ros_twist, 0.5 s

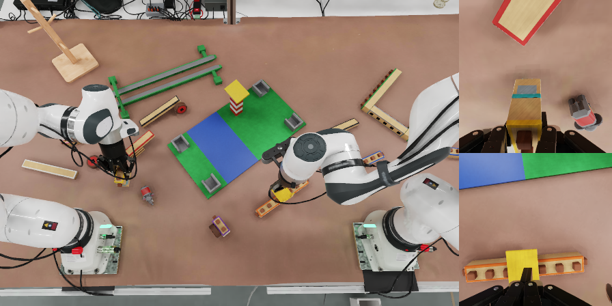R 144 -169 110, 3 -5 -100, 51 -86 5, 0. L 191 417 69, -50 3 -87, -7 -100 0, 32. Camera -87 15 1036, 35 1 -94, -1 -100 -1

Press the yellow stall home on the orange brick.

right_twist: {linear: {x: 0.000, y: 0.000, z: -0.027}, angular: {x: 0.00, y: 0.01, z: 0.00}}
right_gripper: {position: 0.000}
left_twist: {linear: {x: 0.000, y: 0.000, z: 0.000}, angular: {x: 0.00, y: 0.00, z: 0.00}}
left_gripper: {position: 0.000}
